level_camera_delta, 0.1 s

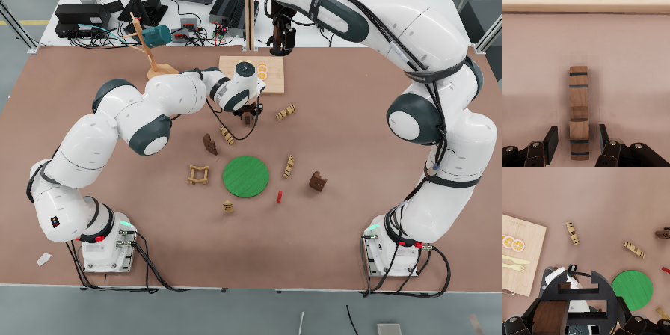R 85 657 758, 0 100 0, 27 0 -96, 83. L -31 1099 805, -1 99 15, 100 0 1, 50. Camera 1123, -1 90 44, 100 1 0

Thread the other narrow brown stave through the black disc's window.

R500500500500500500460 L501501501500500499501
